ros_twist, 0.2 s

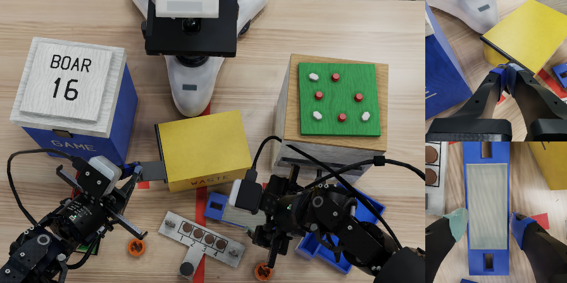R 234 -90 20, 12 45 -89, 97 -25 0, 44. L 283 102 114, 74 -52 -42, -58 -82 0, 0. Camera 58 -25 903, 33 1 -94, 4 -100 0

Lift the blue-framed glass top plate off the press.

right_twist: {linear: {x: -0.004, y: -0.008, z: -0.031}, angular: {x: 0.01, y: 0.01, z: 0.02}}
right_gripper: {position: 0.000}
left_twist: {linear: {x: 0.000, y: 0.000, z: 0.000}, angular: {x: 0.00, y: 0.00, z: 0.00}}
left_gripper: {position: 0.000}
